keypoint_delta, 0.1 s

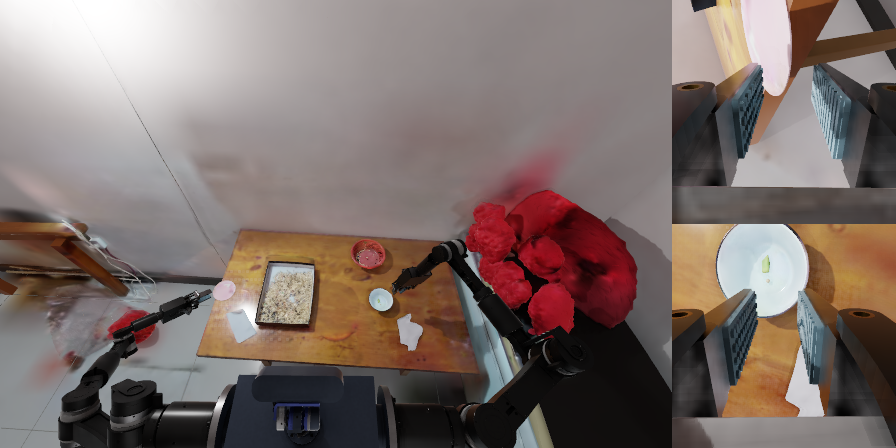R 286 1093 539, -20 97 10, 95 18 24, 24. L -606 1253 590, 63 41 66, -37 90 -21, 30. Camera 1266, 1 77 64, 100 -2 0

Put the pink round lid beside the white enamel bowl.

R500500500496499499505501501 L509502504497505500500497502
